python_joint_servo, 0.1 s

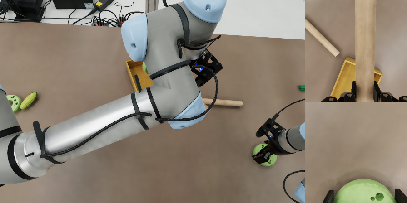R joints 44 -94 99 -56 118 14, 381 -512 10, 0 0 -100, 70 -72 0, 87. L joints -39 -170 -66 -73 -113 73, 537 -116 278, 0 0 -100, -70 71 0, 27. Camera 227 -29 834, 39 -2 -92, 4 -100 4
right.servo_j([0.769, -1.645, 1.721, -0.978, 2.060, 0.242])
right.gripper.move(0.087)
left.servo_j([-0.672, -2.971, -1.145, -1.280, -1.970, 1.282])
left.gripper.move(0.027)

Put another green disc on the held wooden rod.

right.servo_j([0.770, -1.704, 1.797, -0.845, 2.026, 0.307])
right.gripper.move(0.062)
left.gripper.move(0.008)
